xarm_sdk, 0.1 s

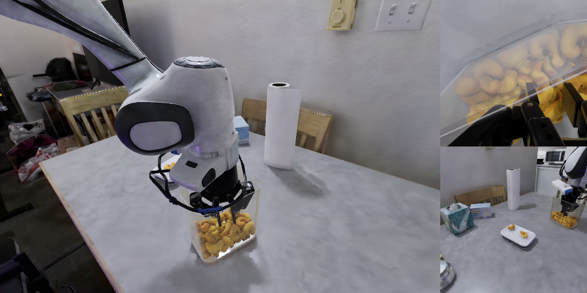R 546 -179 61, 13 0 -99, 77 -63 10, 29. Camera 289 -425 440, 63 61 -48, 68 -73 -5
arm.set_servo_cartesian([546.4, -179.0, 61.4, 174.5, -4.6, 50.9])
arm.set_gripper_position(280)

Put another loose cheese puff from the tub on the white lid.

arm.set_servo_cartesian([547.9, -178.1, 60.4, 173.5, -5.2, 49.0])
arm.set_gripper_position(158)
